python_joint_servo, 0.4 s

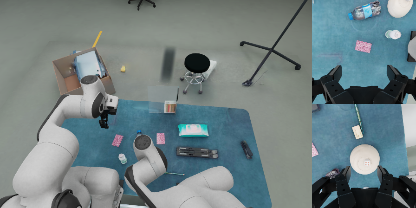R joints 24 -44 49 -169 41 130 97, 135 19 160, 2 0 -100, -95 30 -2, 52. L joints 0 -40 0 -154 -1 112 44, 323 247 297, -4 -1 -100, -100 -2 4, 85. Camera -118 -47 1136, 56 3 -83, 5 -100 0
right.servo_j([0.419, -0.761, 0.863, -2.956, 0.721, 2.265, 1.697])
right.gripper.move(0.052)
left.servo_j([0.003, -0.695, -0.008, -2.688, -0.014, 1.954, 0.768])
left.gripper.move(0.085)

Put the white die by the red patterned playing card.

right.servo_j([0.373, -0.611, 0.963, -2.952, 0.778, 2.411, 1.742])
